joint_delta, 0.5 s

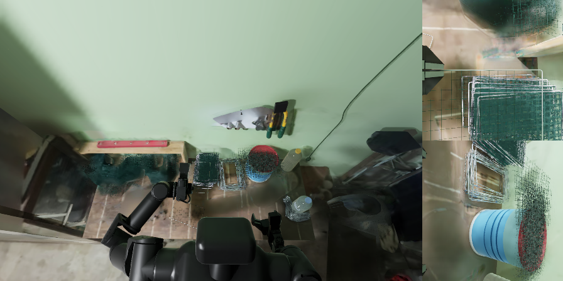R joints 56 -9 -3 -143 -5 27 5, 253 -222 177, 80 14 -58, 17 -99 -1, 107. L joints -13 41 -27 -116 110 54 81, 371 185 167, 34 0 -94, -1 -100 0, 3. Camera 21 23 1329, 49 3 -87, 4 -100 -1

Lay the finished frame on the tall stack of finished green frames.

L422480441564501484494497
